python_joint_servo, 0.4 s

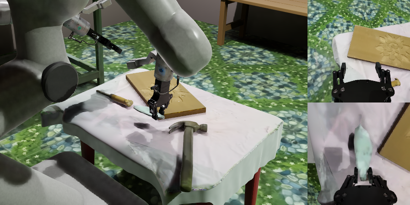R joints 25 29 -64 -83 -27 39 60, 318 -111 58, 0 14 -99, 100 6 1, 23. L joints 19 18 4 -104 -16 34 -6, 417 228 160, 74 -19 -64, -18 -98 9, 69. Camera -418 -835 657, 62 62 -48, 71 -70 1
right.servo_j([0.432, 0.515, -1.111, -1.454, -0.465, 0.682, 1.039])
right.gripper.move(0.023)
left.servo_j([0.337, 0.308, 0.069, -1.815, -0.278, 0.594, -0.108])
left.gripper.move(0.069)

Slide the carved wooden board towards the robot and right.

right.gripper.move(0.016)
left.servo_j([0.100, 0.298, 0.116, -1.532, -0.309, 0.593, -0.204])
